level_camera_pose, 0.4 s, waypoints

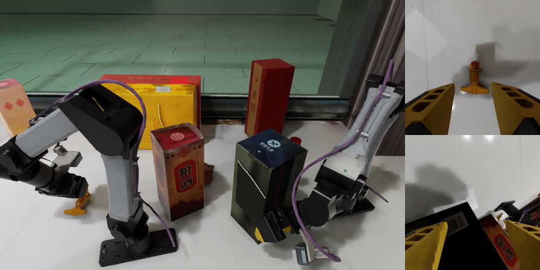R 174 557 410, -63 77 11, -67 -47 -58, 90. L -387 536 539, 6 85 53, 99 1 -13, 57. Camera 619, 0 54 84, 100 0 0
R544639352437577511433453442090 L403634385506585553599501487057

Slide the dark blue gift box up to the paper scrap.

R535636362431571517432446450090 L403634384506585552599501487056
